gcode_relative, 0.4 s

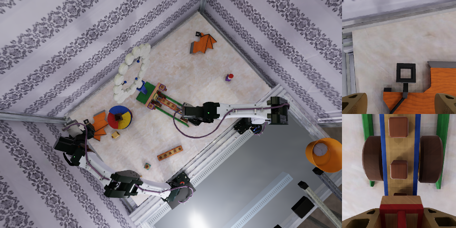R 236 -41 81, 7 14 -99, 32 -94 -11, 31. L 601 477 91, 70 -15 -70, -22 -98 -1, 58. Camera 259 98 950, 9 -6 -99, -65 -76 -1

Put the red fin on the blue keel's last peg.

T1 G91 G1 X4.9 Y7.9 Z-1.5 A0.4 B-0.1 C0.0 S0.0
T2 G91 G1 X0.0 Y0.0 Z0.0 A0.0 B0.0 C0.0 S58.4
